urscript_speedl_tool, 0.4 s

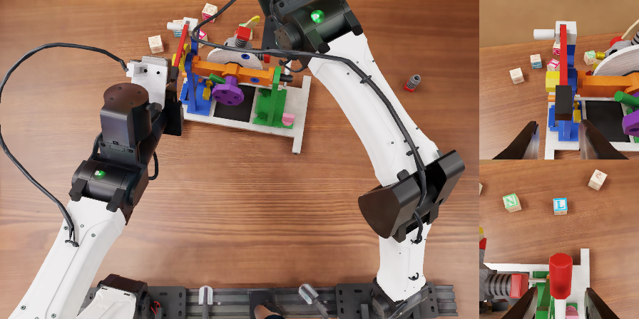R 92 638 430, 10 84 54, 99 -1 -17, 32. L -137 638 335, 15 47 87, 98 0 -18, 29. Camera 886, -1 95 30, 100 1 0

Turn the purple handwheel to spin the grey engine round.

speedl(in_tool([0.003, -0.002, -0.001, -0.01, 0.00, -0.01]), a=5) # right
rq_move(168) # right
speedl(in_tool([0.001, 0.000, -0.001, 0.00, 0.00, 0.00]), a=5) # left
rq_move(173) # left
